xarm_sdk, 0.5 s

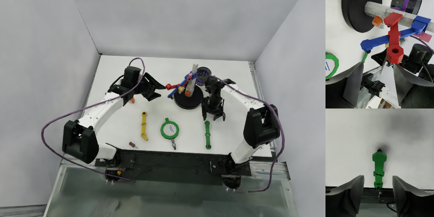R 249 -196 85, 1 0 -100, 5 -100 0, 49. L 320 82 221, 53 -63 -56, 35 -45 83, 51. Camera -159 42 930, 47 3 -88, 6 -100 0
right.set_servo_cartesian([249.5, -195.9, 85.4, 180.0, -0.4, 2.8])
right.set_gripper_position(443)
left.set_servo_cartesian([319.9, 82.2, 221.1, 124.3, -1.1, 39.5])
left.set_gripper_position(453)

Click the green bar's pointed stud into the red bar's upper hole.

right.set_servo_cartesian([246.4, -197.5, 85.1, 179.5, 0.7, 2.8])
right.set_gripper_position(451)
left.set_servo_cartesian([321.8, 76.7, 247.1, 119.0, -1.1, 38.5])
left.set_gripper_position(457)
